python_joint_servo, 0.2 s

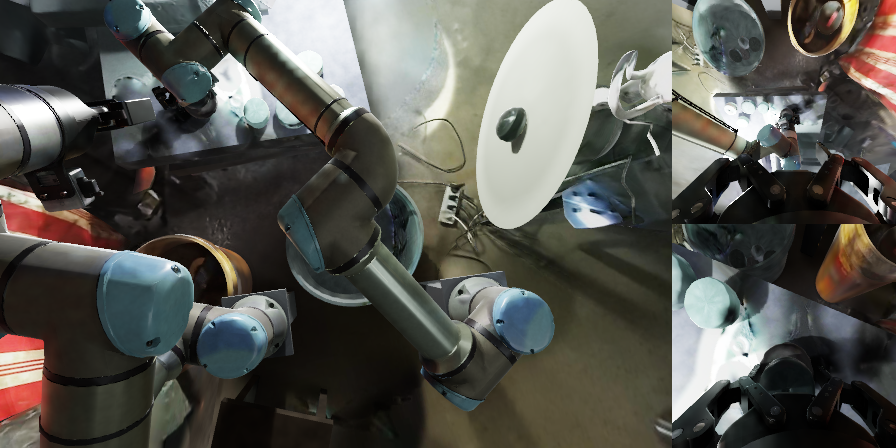R joints 127 -23 29 -96 -90 15, 589 392 498, 0 0 -100, -43 90 0, 88. L joints 73 -127 112 -104 -82 -14, 368 360 902, 49 3 -87, -5 100 0, 87. Camera 132 69 1369, 12 -1 -99, -8 -100 0
right.servo_j([2.216, -0.397, 0.503, -1.681, -1.579, 0.263])
right.gripper.move(0.088)
left.servo_j([1.278, -2.211, 1.946, -1.807, -1.438, -0.243])
left.gripper.move(0.087)

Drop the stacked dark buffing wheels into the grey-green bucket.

right.servo_j([2.215, -0.394, 0.509, -1.688, -1.579, 0.262])
left.gripper.move(0.088)
